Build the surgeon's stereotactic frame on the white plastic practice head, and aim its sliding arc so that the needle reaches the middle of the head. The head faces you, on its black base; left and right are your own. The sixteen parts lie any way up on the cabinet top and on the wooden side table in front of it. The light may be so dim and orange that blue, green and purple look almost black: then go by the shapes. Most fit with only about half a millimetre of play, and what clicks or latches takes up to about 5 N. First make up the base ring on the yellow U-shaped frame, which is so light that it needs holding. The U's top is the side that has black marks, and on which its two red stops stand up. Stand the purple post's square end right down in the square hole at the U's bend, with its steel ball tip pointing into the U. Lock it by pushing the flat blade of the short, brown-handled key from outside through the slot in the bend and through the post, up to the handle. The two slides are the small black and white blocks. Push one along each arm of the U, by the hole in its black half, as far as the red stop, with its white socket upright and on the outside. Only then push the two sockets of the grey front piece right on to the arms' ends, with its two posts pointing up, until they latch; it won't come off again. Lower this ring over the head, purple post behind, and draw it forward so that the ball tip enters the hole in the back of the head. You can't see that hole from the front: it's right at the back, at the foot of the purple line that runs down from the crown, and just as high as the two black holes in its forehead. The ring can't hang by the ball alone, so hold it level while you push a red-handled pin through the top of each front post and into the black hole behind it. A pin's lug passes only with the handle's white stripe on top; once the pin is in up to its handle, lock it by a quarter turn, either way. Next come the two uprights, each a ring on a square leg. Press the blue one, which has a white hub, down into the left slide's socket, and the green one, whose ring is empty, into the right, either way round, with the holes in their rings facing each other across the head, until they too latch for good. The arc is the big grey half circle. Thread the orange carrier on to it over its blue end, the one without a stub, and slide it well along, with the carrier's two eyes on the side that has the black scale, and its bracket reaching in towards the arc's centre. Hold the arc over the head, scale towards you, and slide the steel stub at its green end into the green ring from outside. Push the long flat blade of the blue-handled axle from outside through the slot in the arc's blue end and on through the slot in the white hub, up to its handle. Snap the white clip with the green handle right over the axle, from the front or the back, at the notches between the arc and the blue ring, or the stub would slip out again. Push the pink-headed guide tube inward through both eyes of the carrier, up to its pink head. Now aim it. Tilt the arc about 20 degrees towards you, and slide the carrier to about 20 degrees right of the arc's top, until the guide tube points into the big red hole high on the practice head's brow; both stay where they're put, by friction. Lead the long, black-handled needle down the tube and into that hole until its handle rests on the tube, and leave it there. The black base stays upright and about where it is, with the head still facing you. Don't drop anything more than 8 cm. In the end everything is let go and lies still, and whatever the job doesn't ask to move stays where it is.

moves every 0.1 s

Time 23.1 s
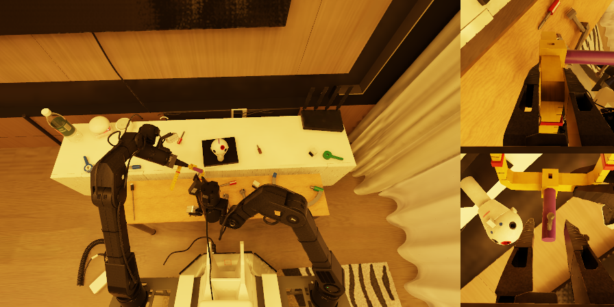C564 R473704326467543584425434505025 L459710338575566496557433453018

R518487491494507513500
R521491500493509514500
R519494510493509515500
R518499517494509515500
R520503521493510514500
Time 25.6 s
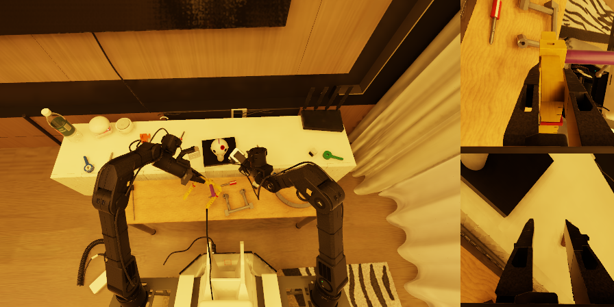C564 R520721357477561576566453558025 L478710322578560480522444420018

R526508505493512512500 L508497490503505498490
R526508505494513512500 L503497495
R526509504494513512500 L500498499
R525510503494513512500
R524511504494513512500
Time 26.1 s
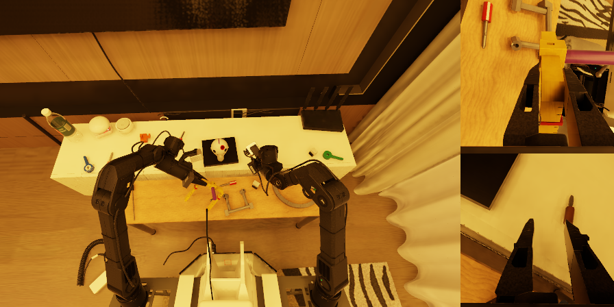C564 R531726359478565573586477546025 L480710320578559478519445419018

R524512505494513512500
R522515506494512510500
R519517506495511508500
R514517505495508507500
R508515506497505504500
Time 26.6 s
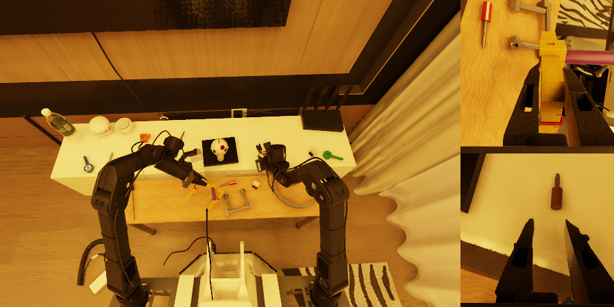C564 R539733361480568571595496531025 L480710320578559478519445419018

R505510507499503502500
R502509506499502502500
R502508505
R501508505499502501500
R501508505
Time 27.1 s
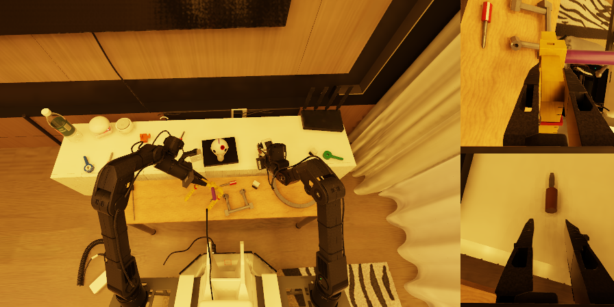C564 R540736364481568570596498528025 L480710320578559478519445419018

R501507505499502501500
R501506503
R500503501
hold
hold
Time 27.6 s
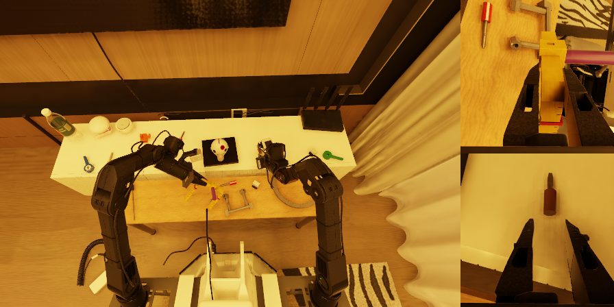C564 R540738365481569570596499527025 L480710320578559478519445419018

hold
R500507506501501501500
R499512511
R499512509
R499512508500501500500
R498510508
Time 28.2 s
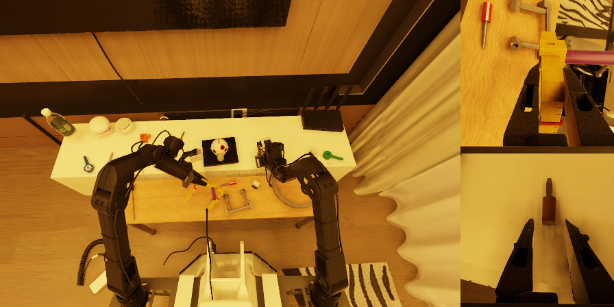C564 R540742369482568571597500526025 L480710320578559478519445419018

R499510507
R499509506
R499508506
R498507506
R499506504
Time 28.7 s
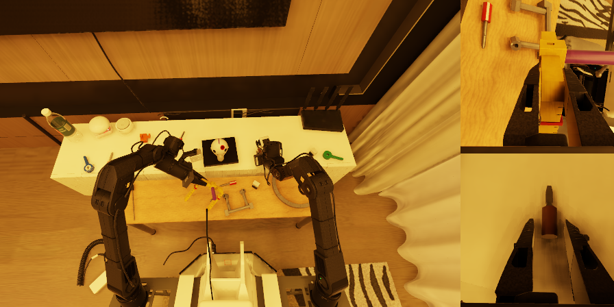C564 R539745372482567572597500525025 L480710320578559478519445419018

R499506503
R499506504
R499504503500501500474
R500502501500501500474
R500501500500500500487
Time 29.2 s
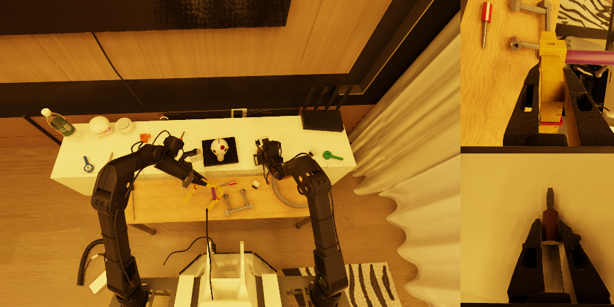C564 R539746373482567572597500525014 L480710320578559478519445419018

R499501499500500500487
R500501499500500500487
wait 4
R499493500 L501507498502501496490
R499485500 L501514495503501492490
R496475500499501503490 L499505492502501492490
R494466501498502506490 L497491490501501493490
R487467502496502512490 L499488496502500495490
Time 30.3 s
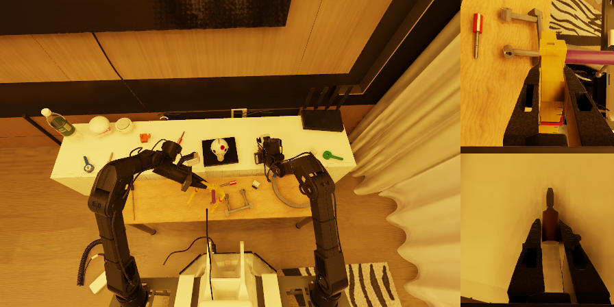C564 R538742372481571568597506521014 L480709317584550479510447416018

R481473502495503516490 L499495499
R481481499493504516490 L499502499
R480486496491504515490 L499503499
R481487495490504515490 L500503499
R481486496491504515490 L500504499
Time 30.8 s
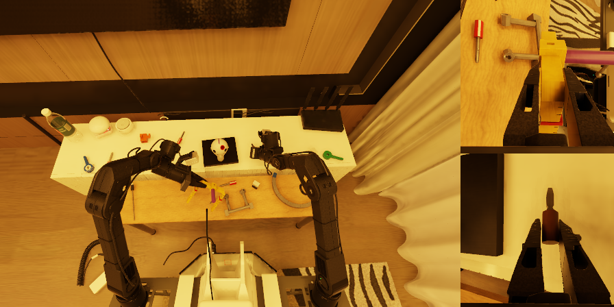C564 R530736370466574558593535509014 L480708317585549480510448415018

R483487495490504515490 L500502499
R483487494490504514490
R483487493489505513490
R483487492489505513490
R483487492488505513490
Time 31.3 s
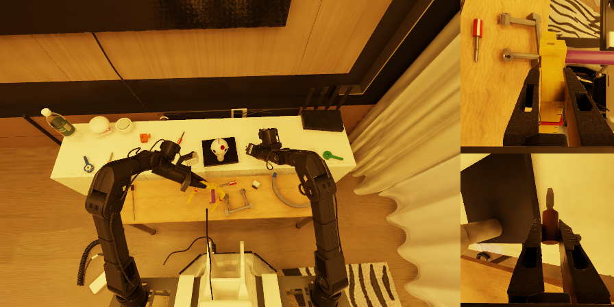C564 R523733366454576546582556489014 L480708317585549480510448415018

R484487491488505513490
R484487491488505512490
R485488490487505512490
R485487490487505512490
R486487490486505511490
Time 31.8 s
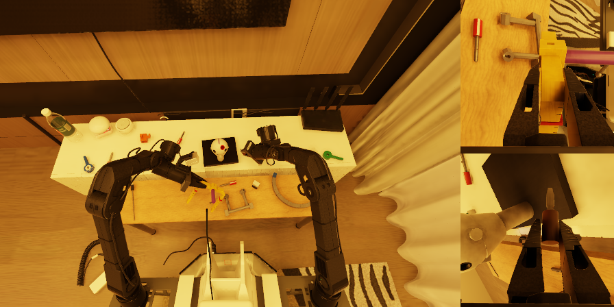C564 R516728361442574533566567465014 L480708317585549480510448415018

R486487489486504510490
R486487489486505510490
R487488488485505509490
R487488487485505509490
R487487488485505509490
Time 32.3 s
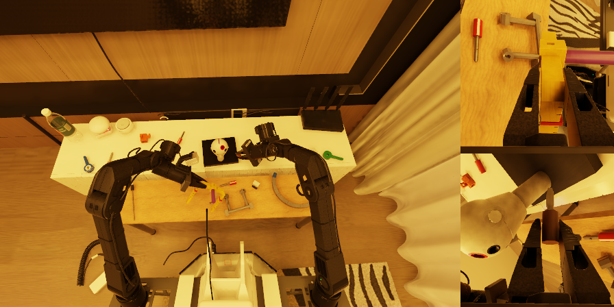C564 R511723356434572521551564443014 L480708317585549480510448415018

R488487487484504509490
R489487487484505508490
R489487487484505507490
R489486486484504507490
R489485487484504507490
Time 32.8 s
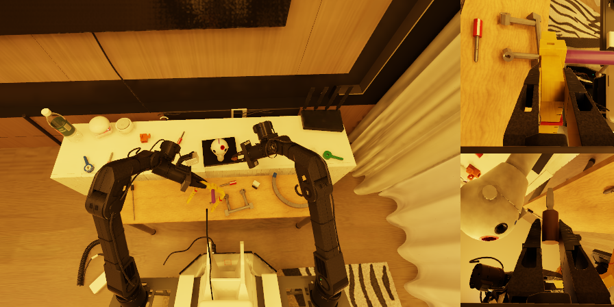C564 R506717349425566506535547419014 L480708317585549480510448415018

R490486487484505506490
R490486487484504506490
R491485486483504506490
R491485487483504506490
R491485486483504505490
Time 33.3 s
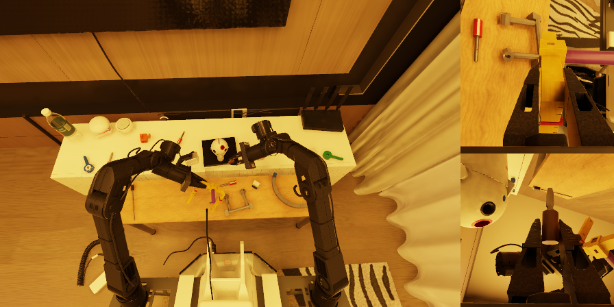C564 R503711343419559494523522405014 L480708317585549480510448415018

R491485486483504504490
R492485485483503504490
R492484486483503504490
R493485486482503504490
R493485486482503504490
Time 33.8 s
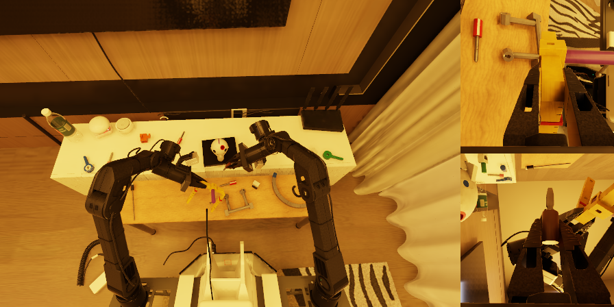C564 R500706337415551484515494401014 L480708317585549480510448415018

R493485486482503503490
R492485485482502503490
R492485485482502503490
R493486485482502502490
R495490490490500501490
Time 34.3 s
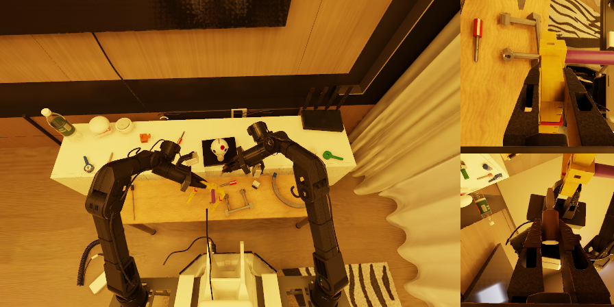C564 R497700330412540473510460409014 L480708317585549480510448415018

R495494490493500501490
R494495489493500501490
R494496488493500501490
R494495490494500502490
R496494492497500502490
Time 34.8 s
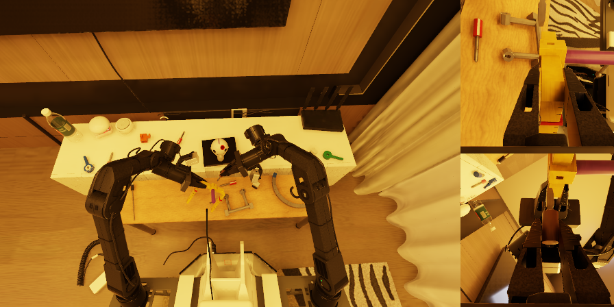C564 R494700326412536469509449414014 L480708317585549480510448415018

R496497494
R496498495
R495500495
R497499496
R498496497
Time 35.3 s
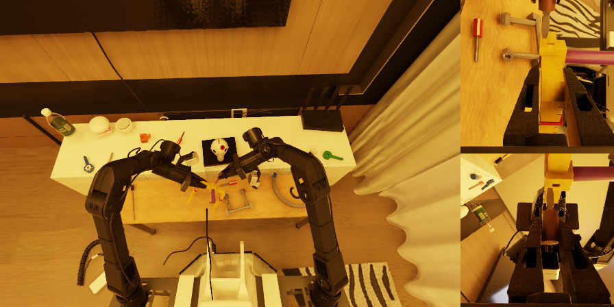C564 R493701325412535469510448415014 L480708317585549480510448415018

R499495498
R499495499
R500495499
R500495499
R500496499
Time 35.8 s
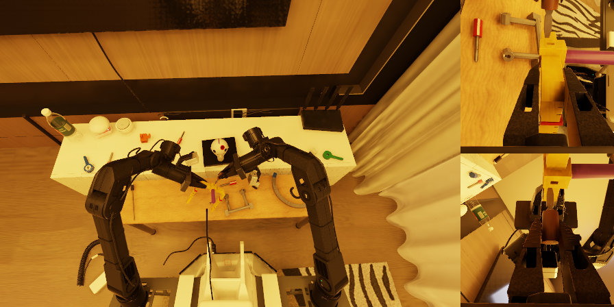C564 R493700324411534469510449415014 L480708317585549480510448415018

R500498499
hold
hold
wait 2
R499502498
R498504496500499499490
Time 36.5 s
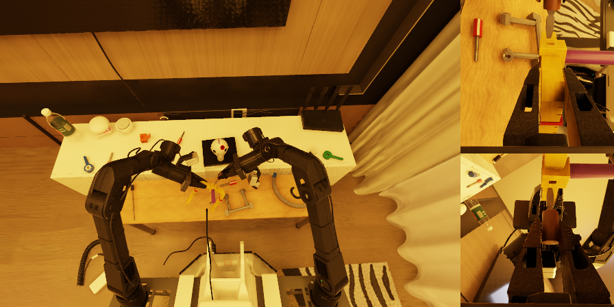C564 R493700324411534469510449414014 L480708317585549480510448415018

R499503495
R499502498
R500501499
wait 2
R499501499
R499501499
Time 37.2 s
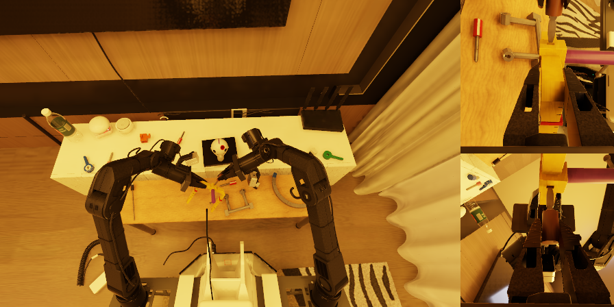C564 R492700323412535468510449415014 L480708317585549480510448415018

R499502498
R499503499
R498503498
R498502498
R498502498
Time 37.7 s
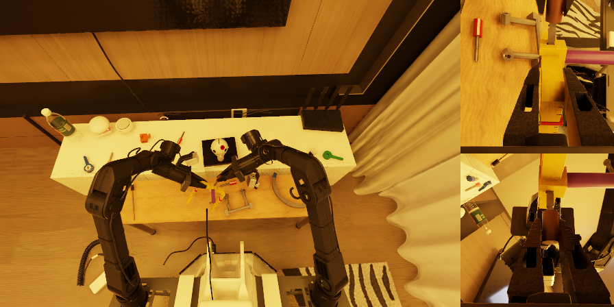C564 R491701322412535468511449415014 L480708317585549480510448415018

R498502498
R499502498
hold
hold
hold
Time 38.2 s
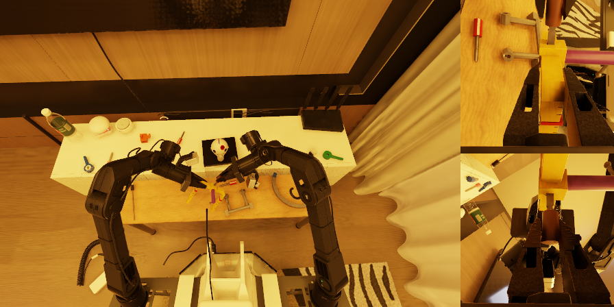C564 R491702322412535468511449414014 L480708317585549480510448415018

R498505497499499500490 L500499501
R495509495 L501499501
R495509494498500499490 L501499501501500500490
R495510493 L501498502
R496509493 L501497502502500499490
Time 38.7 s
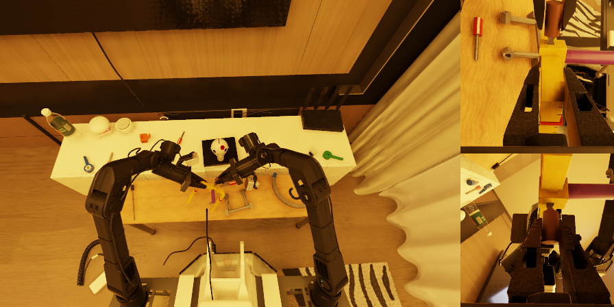C564 R490704321412535468510449415014 L480708317584550480510448415018

R496507494 L501497502
R497506495 L501497502
R498506495 L501497502
R499504497 L500498502
R499503497 L501497502
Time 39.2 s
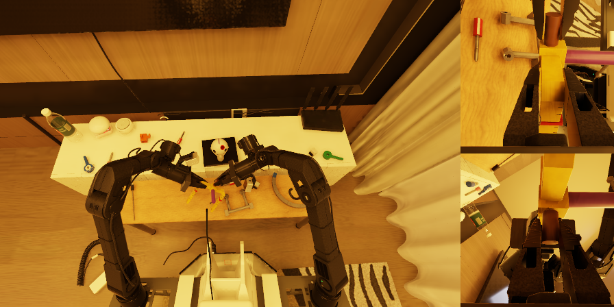C564 R488705320412535469510449415014 L480708317584550480510448415018

R500501499 L500499501
R500499500500499500490 L499502500499500500490
L499502500
R500502499 L499502500
R500503499
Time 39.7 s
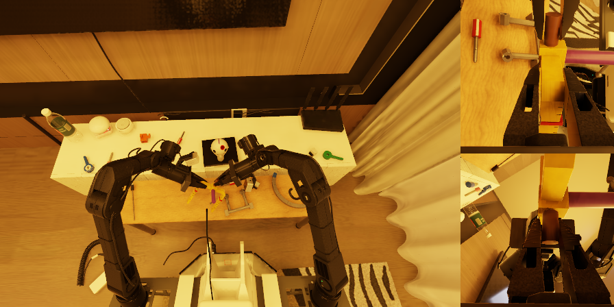C564 R489705319412535468510449415014 L480708317585549479510447415018

R500503499
R500503499
R500503499 L499502500
R500503499
R500502499
hold
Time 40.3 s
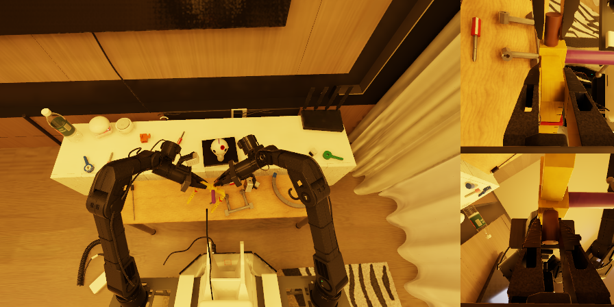C564 R489706319412535468511449415014 L480709317585549479510447416018

hold
R500500500500500500514
R500500500500500500513
R500500500500500500510
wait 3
R506496503
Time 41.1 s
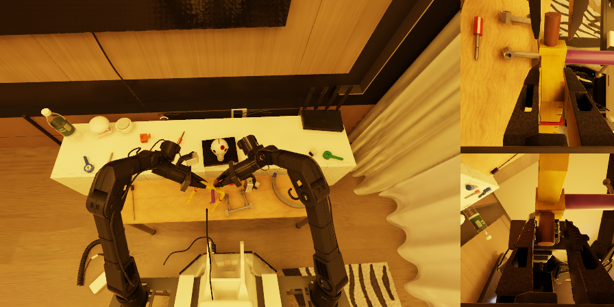C564 R489706319412535467511448415025 L480709317585549479510447416018

R513494505
R523491509501501499515
R531489514503502498515
R531491513510501494508 L498498498505500499490
R529495511515500490500 L495497497509501498490
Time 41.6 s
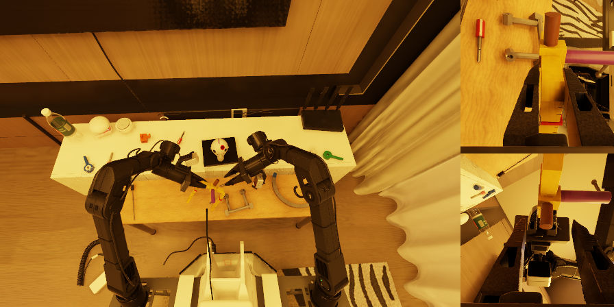C564 R499705322415543469509455411039 L480708317585549481509451413018

R525498506515498488500 L491494493513501497490
R523499505515498488500 L490493493516501496490
R522501504514497488500 L489493490517501496490
R522502503514496488500 L489493489517501496490
R521504502513496488500 L489494488517502497490
